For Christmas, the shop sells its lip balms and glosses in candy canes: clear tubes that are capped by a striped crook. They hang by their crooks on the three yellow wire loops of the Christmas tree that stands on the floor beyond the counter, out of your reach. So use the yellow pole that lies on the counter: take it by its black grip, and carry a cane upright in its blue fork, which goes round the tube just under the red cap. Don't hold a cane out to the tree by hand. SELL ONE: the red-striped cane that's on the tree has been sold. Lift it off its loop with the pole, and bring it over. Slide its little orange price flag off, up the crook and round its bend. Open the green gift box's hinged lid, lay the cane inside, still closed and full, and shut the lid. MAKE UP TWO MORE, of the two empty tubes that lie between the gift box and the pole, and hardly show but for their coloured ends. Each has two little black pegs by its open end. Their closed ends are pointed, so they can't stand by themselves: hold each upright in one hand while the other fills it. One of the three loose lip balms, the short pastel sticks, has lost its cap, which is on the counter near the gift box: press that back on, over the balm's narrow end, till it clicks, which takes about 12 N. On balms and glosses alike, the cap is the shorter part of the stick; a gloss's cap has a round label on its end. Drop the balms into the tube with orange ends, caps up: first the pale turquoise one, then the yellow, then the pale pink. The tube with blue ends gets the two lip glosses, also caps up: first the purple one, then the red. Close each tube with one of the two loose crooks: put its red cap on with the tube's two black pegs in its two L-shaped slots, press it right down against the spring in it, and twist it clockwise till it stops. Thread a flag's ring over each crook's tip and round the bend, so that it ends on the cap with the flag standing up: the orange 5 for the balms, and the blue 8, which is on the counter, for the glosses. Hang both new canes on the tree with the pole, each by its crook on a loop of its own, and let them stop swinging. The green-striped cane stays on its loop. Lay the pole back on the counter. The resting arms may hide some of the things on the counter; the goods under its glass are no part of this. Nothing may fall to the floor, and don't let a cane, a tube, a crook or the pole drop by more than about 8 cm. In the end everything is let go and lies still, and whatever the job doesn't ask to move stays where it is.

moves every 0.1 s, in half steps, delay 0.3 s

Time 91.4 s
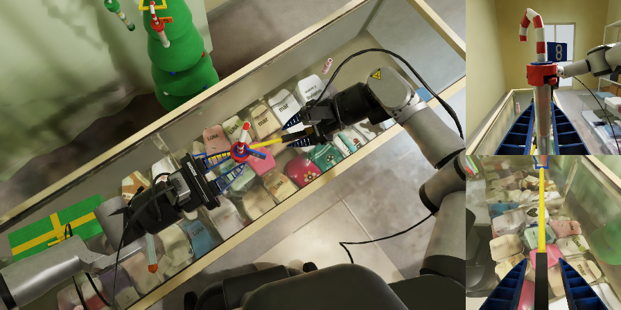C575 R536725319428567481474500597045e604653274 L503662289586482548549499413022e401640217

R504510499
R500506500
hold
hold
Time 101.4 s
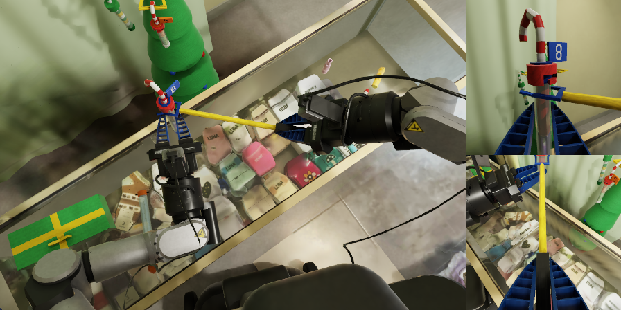C575 R524676308426566514518500598016e628618258 L462680321483483597599499517022e420669227

R492498499
R492498499
R494494500
R498488499
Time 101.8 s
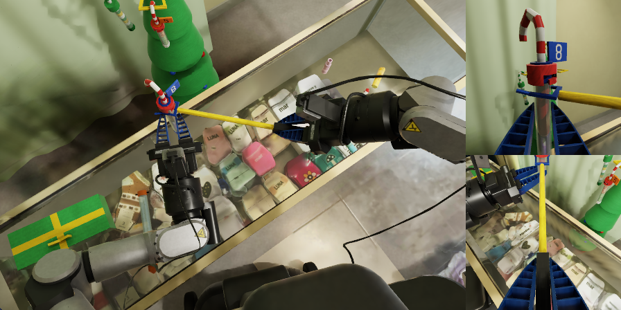C575 R523676308426566514518500598016e627618258 L462680321483483597599499517022e420669227

R498492499
R497494501
hold
hold
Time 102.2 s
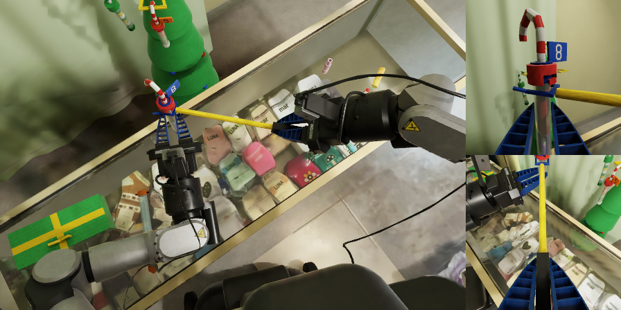C575 R523675308426566514518500598016e627618259 L462680321483483597599499517022e420669227

hold
L500500500500500500527
L500500500500500500527
L500500500500500500521
hold
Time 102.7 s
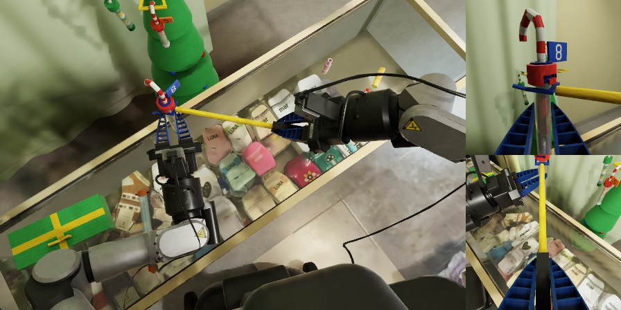C575 R523674308426566514518500598016e627618259 L462680321483483597599499517027e420669227

hold
hold
hold
hold
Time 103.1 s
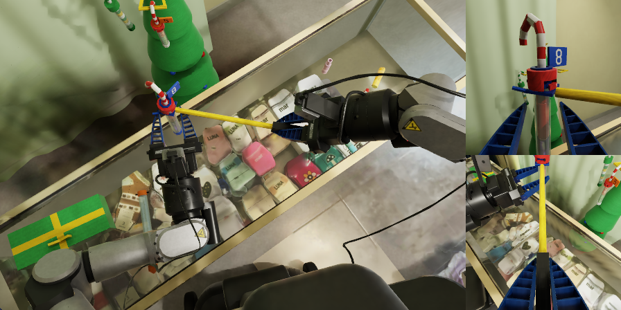C575 R523674308426566514518500598016e627618259 L462680321483483597599499517047e419669226

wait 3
L505508472e496506488
L514516420e492518468
L516522408e490522461
L506516451e493510477
L499504489
hold
hold
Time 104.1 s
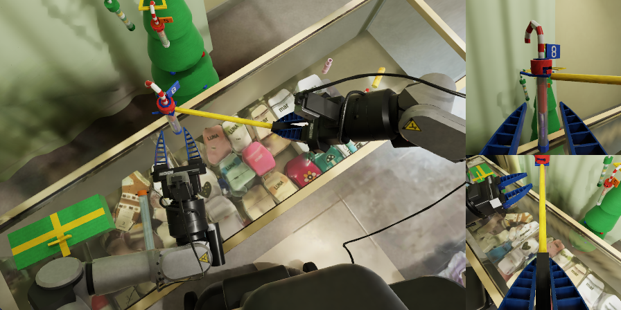C575 R523674308426566514518500598016e627618259 L465682308484483597599499516047e419672222

hold
R503502511500504500490
R503504524500506500490
R504506525
R505506523500506500490
R504506525500508500490
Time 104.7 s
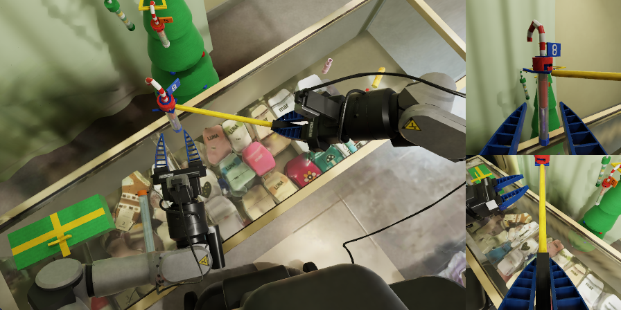C575 R523674311426565516520500598016e627619259 L464682308484483597599499517047e419672222

R506506527500506500490
R504506518
R504506518499504497490
R505508523499506497490
